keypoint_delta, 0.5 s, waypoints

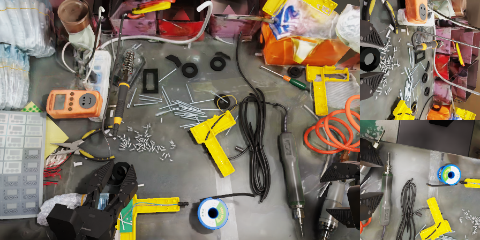R 269 544 64, -20 98 7, -11 -10 99, 44. L -134 687 137, 25 43 87, 97 -10 -23, 42. Camera 749, 0 94 35, 100 0 0

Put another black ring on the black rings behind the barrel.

R500500500500500504501501495 L470513498476505501558496485
